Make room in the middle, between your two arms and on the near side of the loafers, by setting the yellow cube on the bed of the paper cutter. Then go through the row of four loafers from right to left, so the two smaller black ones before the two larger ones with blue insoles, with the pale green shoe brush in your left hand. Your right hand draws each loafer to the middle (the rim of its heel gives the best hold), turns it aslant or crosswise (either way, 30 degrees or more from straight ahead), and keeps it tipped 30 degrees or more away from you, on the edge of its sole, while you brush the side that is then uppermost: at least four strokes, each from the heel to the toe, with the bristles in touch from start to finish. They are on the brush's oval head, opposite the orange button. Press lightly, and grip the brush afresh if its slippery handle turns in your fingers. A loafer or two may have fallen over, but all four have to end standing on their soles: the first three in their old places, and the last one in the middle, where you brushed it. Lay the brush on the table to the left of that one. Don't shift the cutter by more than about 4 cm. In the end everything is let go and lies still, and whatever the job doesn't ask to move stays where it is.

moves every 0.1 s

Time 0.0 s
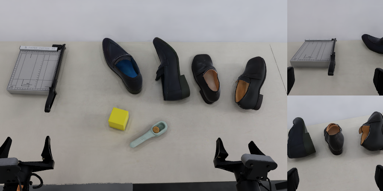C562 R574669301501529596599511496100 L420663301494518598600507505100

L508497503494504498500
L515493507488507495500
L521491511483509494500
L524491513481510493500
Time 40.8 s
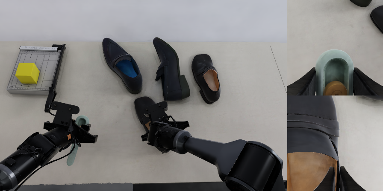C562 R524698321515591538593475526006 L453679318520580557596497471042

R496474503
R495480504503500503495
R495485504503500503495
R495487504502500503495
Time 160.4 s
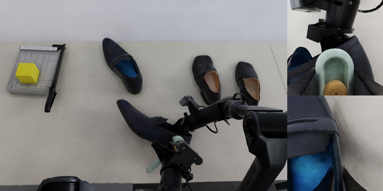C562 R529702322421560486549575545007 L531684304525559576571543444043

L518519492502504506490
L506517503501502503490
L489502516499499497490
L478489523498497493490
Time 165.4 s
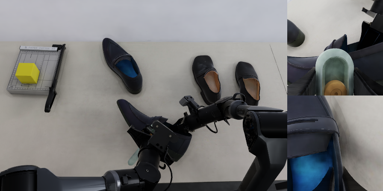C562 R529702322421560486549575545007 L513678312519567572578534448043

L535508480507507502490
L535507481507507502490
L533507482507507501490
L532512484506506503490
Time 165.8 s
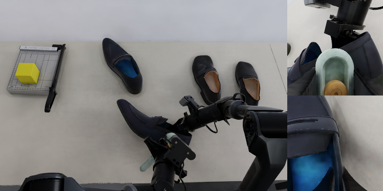C562 R529702322421560486549575545007 L525681305524562575571541443043

L532518486506506505490
L529519488505505506490
L517518497503503504490
L505515506501501502490
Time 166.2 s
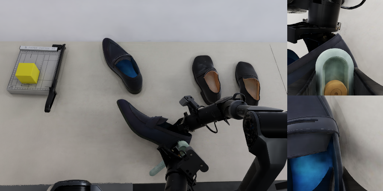C562 R529702322421560486549575545007 L535688301526560576565548441043

L490499516499499497490
L479488523498497492490
L469486531497494491490
L462486537497491493490
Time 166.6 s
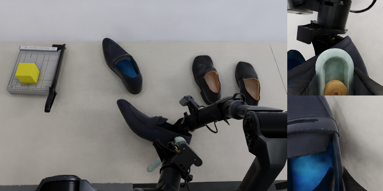C562 R529702322421560486549575545007 L532686304530560574567542439043

L458491537496490496490
L456496534494490498490
L453500529492490500490
L451503523489490500490
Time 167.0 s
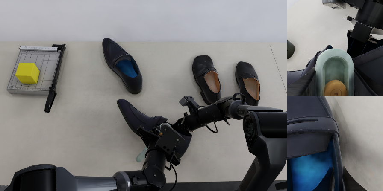C562 R529702322421560486549575545007 L519682315525562574576535445043

L451506520488490501490
L453507520488490501490
L453509521488490500490
L447512525488488502490
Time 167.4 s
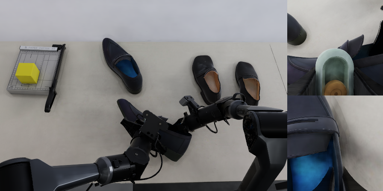C562 R529702322421560486549575544007 L508681320521569569580527447043

L451510526489489500490
L455510526490491500490
L460509529491491499490
L463508531492491498490
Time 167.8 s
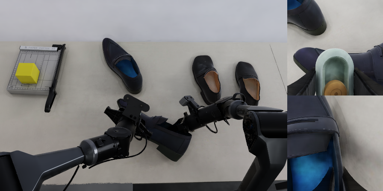C562 R529702322421560486549575544007 L493682330515576564587520455043

L465510532493491498490
L467512533493491498490
L478511522495494498490
L489498508497497499490
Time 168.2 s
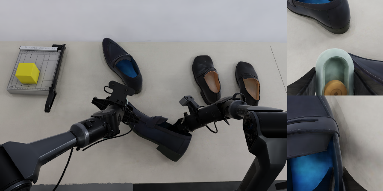C562 R529702322421560486549575544007 L483683339510579561591518463043

L496485497
L508484485501503500490
L519485475503505500490
L527489467505507500490
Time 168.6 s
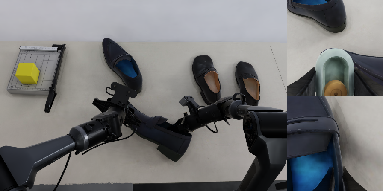C562 R529702322421560486549575545007 L486680334510579561590520460043

L519494476503505500490
L518497478504505501490
L521499477504505502490
L527500472505506502490
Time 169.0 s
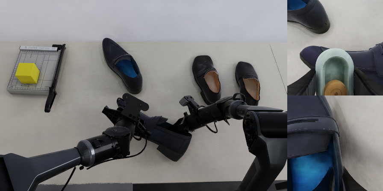C562 R529702322421560486549575545007 L495679326513576564586524454043

L520501480503504502490
L522501483505504501490
L528499483507505500490
L535498479509507500490
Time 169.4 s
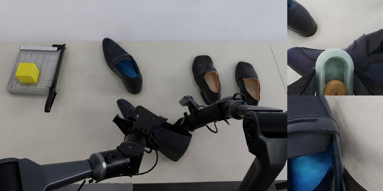C562 R529702322421560486549575545007 L503679319515572567582529450043

L538498478510508500490
L538498479510507500490
L537499480510507500490
L536502478509507501490
